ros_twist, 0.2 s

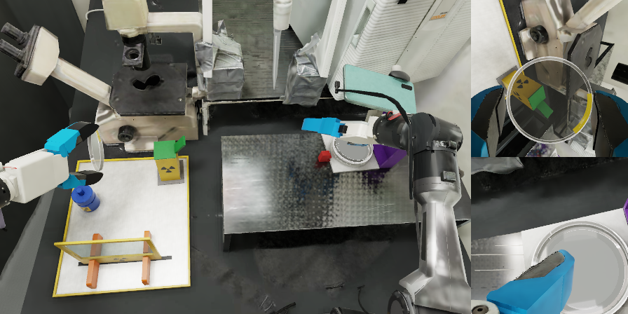R 412 -307 221, 61 8 -79, -22 -94 -27, 113. L 411 231 234, 69 -38 -62, 63 -11 77, 97. Camera -3 10 856, 50 -12 -86, -14 -99 6

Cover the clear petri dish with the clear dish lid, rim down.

right_twist: {linear: {x: 0.033, y: 0.139, z: 0.014}, angular: {x: 0.46, y: -0.03, z: 0.13}}
right_gripper: {position: 0.115}
left_twist: {linear: {x: 0.006, y: -0.137, z: 0.017}, angular: {x: -0.50, y: 0.09, z: -0.08}}
left_gripper: {position: 0.094}
